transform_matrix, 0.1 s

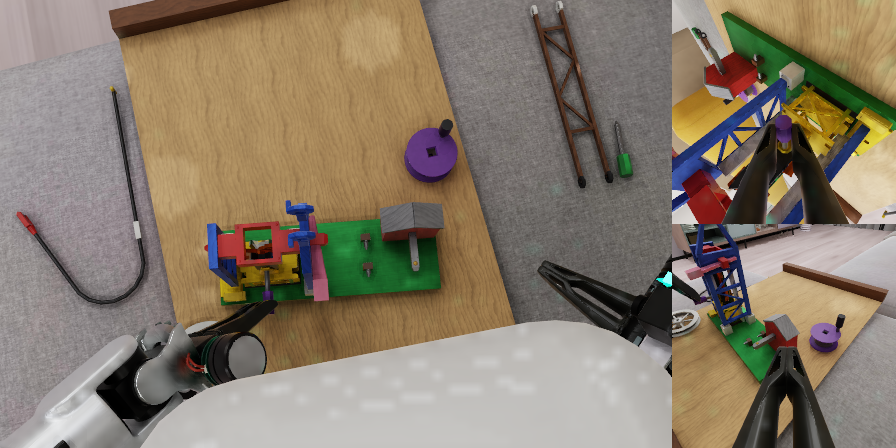R 207 -185 155, 72 65 -25, 67 -74 0, 0. L 235 75 90, 40 -68 -61, 10 70 -71, 9. Camera 163 17 781, 19 -4 -98, -20 -98 0
right matrix: 0.183 0.670 0.720 0.207 0.170 -0.743 0.648 -0.185 0.968 0.004 -0.250 0.155; gripper: 0.000
left matrix: -0.912 0.102 0.397 0.235 -0.219 0.697 -0.683 0.075 -0.347 -0.710 -0.613 0.090; gripper: 0.009

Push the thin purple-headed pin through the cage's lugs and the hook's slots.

right matrix: 0.183 0.669 0.720 0.207 0.170 -0.743 0.647 -0.185 0.968 0.004 -0.250 0.155
left matrix: -0.912 0.101 0.398 0.238 -0.221 0.696 -0.683 0.075 -0.346 -0.711 -0.613 0.090; gripper: 0.000
